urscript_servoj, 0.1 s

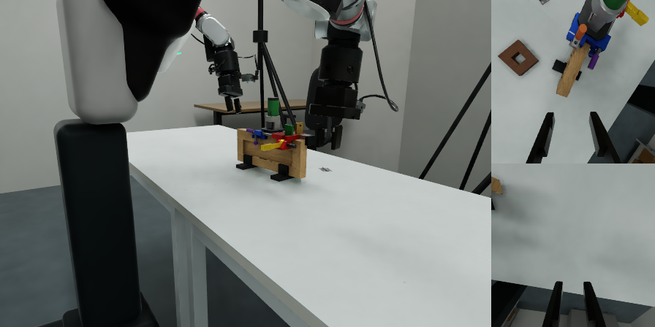R joints -39 -74 30 -111 -73 86 -59, 279 -313 171, 5 3 -100, 24 -97 -2, 30. L joints -109 83 -114 -110 -74 -38 -77, 327 216 201, 9 -47 -88, -80 -56 22, 47. Camera -296 -916 328, 49 83 -25, 86 -51 0
servoj([-0.6865, -1.2878, 0.5247, -1.9319, -1.2701, 1.5029, -1.0378]) # right
rq_move(103) # right
servoj([-1.9086, 1.4468, -1.9904, -1.9237, -1.2846, -0.6552, -1.3415]) # left
rq_move(13) # left

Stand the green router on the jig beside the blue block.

rq_move(101) # right
servoj([-1.8985, 1.4764, -1.9867, -1.9780, -1.4539, -0.7445, -1.6768]) # left
rq_move(12) # left
